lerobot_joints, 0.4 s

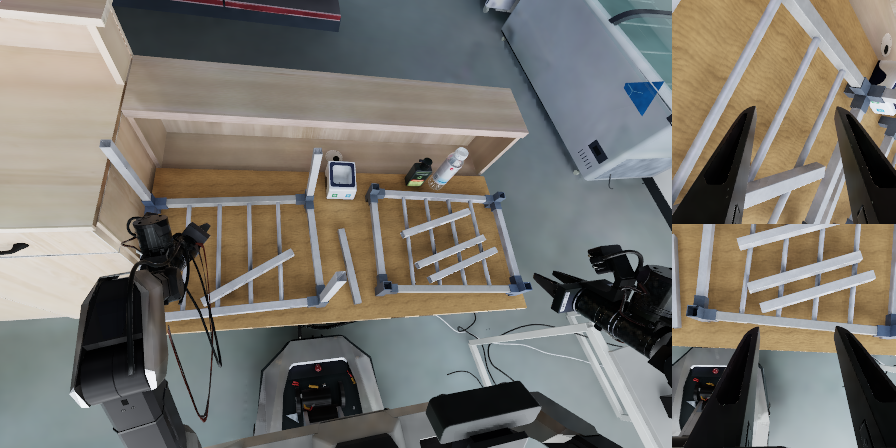R joints -6 62 -63 38 4 -5, 253 -351 429, 70 1 -71, 1 -100 0, 43. L joints 7 121 -58 -25 -21 -45, 486 336 198, 69 -27 -67, 41 -62 67, 44. Camera 161 186 947, 39 -22 -89, -14 -97 18
{"right_j1.pos": -6.5, "right_j2.pos": 62.2, "right_j3.pos": -63.3, "right_j4.pos": 38.3, "right_j5.pos": 4.4, "right_j6.pos": -4.6, "right_grip.pos": 40, "left_j1.pos": 7.2, "left_j2.pos": 121.1, "left_j3.pos": -58.2, "left_j4.pos": -25.1, "left_j5.pos": -21.4, "left_j6.pos": -45.2, "left_grip.pos": 42}

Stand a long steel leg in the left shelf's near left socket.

{"right_j1.pos": -6.5, "right_j2.pos": 62.2, "right_j3.pos": -63.3, "right_j4.pos": 38.3, "right_j5.pos": 4.4, "right_j6.pos": -4.6, "right_grip.pos": 42, "left_j1.pos": 2.6, "left_j2.pos": 122.0, "left_j3.pos": -60.9, "left_j4.pos": -15.4, "left_j5.pos": -20.1, "left_j6.pos": -59.5, "left_grip.pos": 42}
